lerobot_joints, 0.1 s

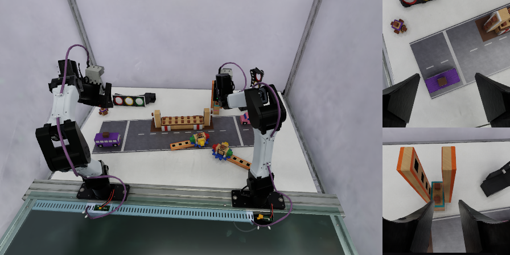R joints 21 103 64 17 22 8, 500 -176 145, 94 -3 -34, -4 -100 0, 38. L joints 21 62 65 -47 27 24, 289 348 238, 76 -20 -62, -26 -97 0, 87. Camera -459 -83 819, 72 5 -69, 6 -100 -1
{"right_j1.pos": 20.7, "right_j2.pos": 103.1, "right_j3.pos": 64.3, "right_j4.pos": 17.4, "right_j5.pos": 21.6, "right_j6.pos": 8.4, "right_grip.pos": 44, "left_j1.pos": 20.9, "left_j2.pos": 62.4, "left_j3.pos": 65.5, "left_j4.pos": -47.0, "left_j5.pos": 27.2, "left_j6.pos": 24.3, "left_grip.pos": 100}

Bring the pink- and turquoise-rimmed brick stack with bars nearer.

{"right_j1.pos": 20.4, "right_j2.pos": 104.4, "right_j3.pos": 64.5, "right_j4.pos": 18.5, "right_j5.pos": 21.2, "right_j6.pos": 8.3, "right_grip.pos": 43, "left_j1.pos": 20.9, "left_j2.pos": 62.4, "left_j3.pos": 65.5, "left_j4.pos": -47.0, "left_j5.pos": 27.2, "left_j6.pos": 24.3, "left_grip.pos": 99}
